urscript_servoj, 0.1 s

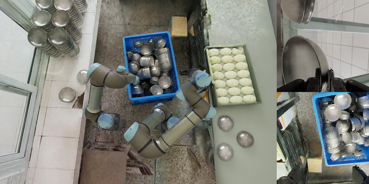R joints 45 -128 111 -96 -71 -40, 372 -334 308, 49 -3 -87, 1 100 -3, 88. L joints 64 -50 115 -19 -35 -130, 388 475 64, 1 91 43, -1 -43 91, 15. Camera -26 -24 1314, 22 4 -97, 5 -100 -3
servoj([0.7883, -2.2335, 1.9294, -1.6801, -1.2434, -0.7053]) # right
rq_move(0) # right
servoj([1.1143, -0.8707, 2.0061, -0.3307, -0.6161, -2.2678]) # left
rq_move(211) # left

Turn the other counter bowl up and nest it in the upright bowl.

servoj([1.1340, -0.9206, 2.0120, -0.2595, -0.5986, -2.3010]) # left
rq_move(255) # left
